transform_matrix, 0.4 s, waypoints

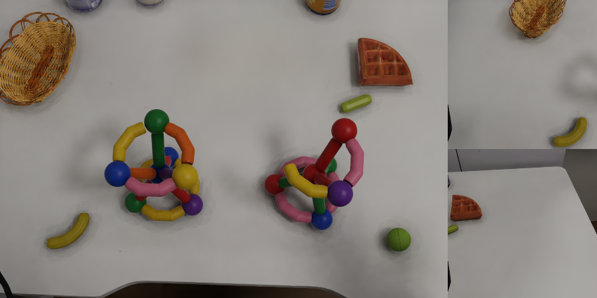R 100 -353 302, 88 -14 -46, -14 -99 3, 100. L 105 324 238, 79 11 -60, 12 -99 -2, 100. Camera -2 4 805, 36 1 -93, 2 -100 -1
right matrix: 0.459 -0.143 0.877 0.100 -0.044 -0.989 -0.139 -0.353 0.887 0.025 -0.460 0.302; gripper: 0.100
left matrix: 0.601 0.118 0.790 0.105 0.055 -0.993 0.106 0.324 0.797 -0.021 -0.603 0.238; gripper: 0.100

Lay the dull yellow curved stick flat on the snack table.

right matrix: 0.587 -0.102 0.804 0.116 -0.067 -0.995 -0.077 -0.342 0.807 -0.009 -0.590 0.294; gripper: 0.096
left matrix: 0.689 -0.043 0.724 0.121 -0.099 -0.994 0.035 0.315 0.718 -0.096 -0.689 0.223; gripper: 0.096
